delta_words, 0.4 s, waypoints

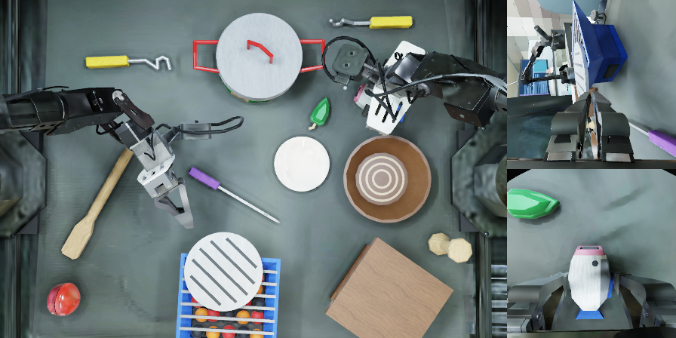R 233 831 154, -7 100 4, 41 -1 91, 51. L -101 744 -63, 54 27 -80, -16 96 22, 0. Camera 844, 1 100 3, 100 -1 0

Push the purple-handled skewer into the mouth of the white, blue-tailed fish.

R up 11 tipaway 0 close 41 L right 29 up 10 tipaway 15 cw 4 tipleft 7
